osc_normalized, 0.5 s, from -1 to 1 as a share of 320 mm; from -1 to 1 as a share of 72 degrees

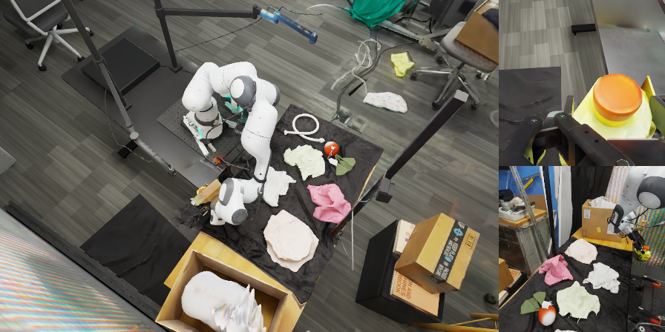R 258 -300 88, -75 5 -66, 7 100 -1, 75. Camera 800 -582 1508, -30 34 -89, 75 67 0

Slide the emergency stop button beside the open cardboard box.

[0.181, -0.047, -0.006, -0.005, 0.014, 0.106, -0.27]
